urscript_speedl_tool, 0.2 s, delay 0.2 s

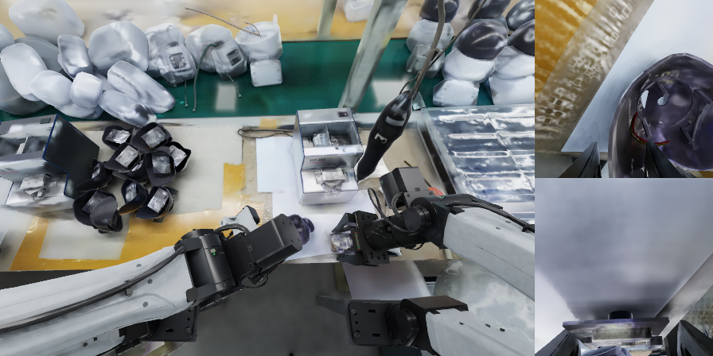R 161 523 87, -51 86 -3, 2 -2 -100, 60. L 19 502 76, 41 88 25, 67 -48 56, 28. Camera 543, -1 90 44, 100 2 0

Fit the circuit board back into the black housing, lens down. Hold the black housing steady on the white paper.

speedl(in_tool([0.000, 0.000, 0.000, 0.00, 0.00, 0.00]), a=5) # right
rq_move(163) # right
speedl(in_tool([0.000, 0.000, 0.000, 0.00, 0.00, 0.00]), a=5) # left
rq_move(242) # left
